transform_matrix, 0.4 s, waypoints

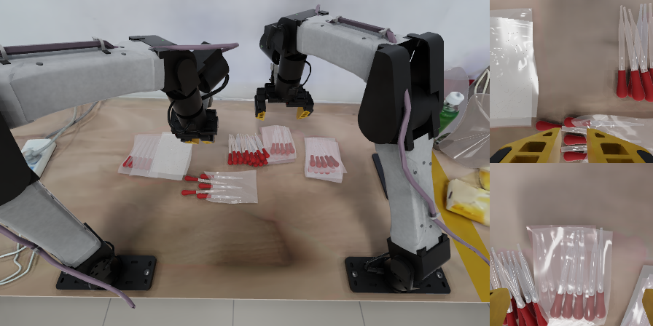R 400 -88 83, 2 4 -100, 6 -100 -4, 94. L 289 120 114, 19 0 -98, 0 -100 0, 16. Camera -79 1 562, 55 2 -83, 1 -100 -2
right matrix: 0.998 0.060 0.024 0.400 0.059 -0.997 0.041 -0.088 0.026 -0.040 -0.999 0.083; gripper: 0.094
left matrix: 0.982 -0.003 0.190 0.289 -0.004 -1.000 0.004 0.120 0.190 -0.004 -0.982 0.114; gripper: 0.016

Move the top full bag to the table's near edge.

right matrix: 0.993 0.070 -0.091 0.391 0.069 -0.997 -0.021 -0.087 -0.092 0.015 -0.996 0.019
left matrix: 0.982 -0.004 0.190 0.289 -0.005 -1.000 0.003 0.120 0.190 -0.004 -0.982 0.114
